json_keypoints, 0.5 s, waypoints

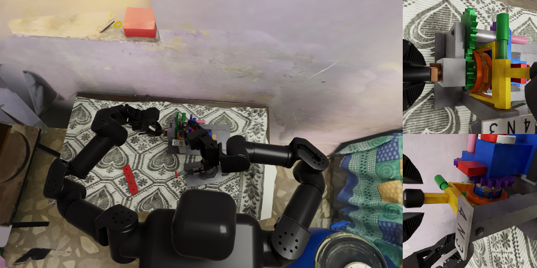R 445 99 212, 66 51 -56, -51 84 16, 38. L 442 229 119, 0 -47 -88, -100 -1 1, 21. Camera 68 15 1243, 32 1 -95, 6 -100 1
{"right": {"points": [366.6, 37.7, 278.5, 460.3, 74.2, 206.9, 430.7, 122.9, 216.4]}, "left": {"points": [442.1, 285.3, 224.7, 421.6, 228.5, 119.0, 462.3, 229.1, 118.7]}}

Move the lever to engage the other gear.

{"right": {"points": [366.7, 37.6, 278.6, 460.4, 74.1, 206.9, 430.6, 123.1, 216.4]}, "left": {"points": [431.7, 285.9, 222.0, 422.2, 229.1, 116.2, 442.2, 229.4, 116.1]}}
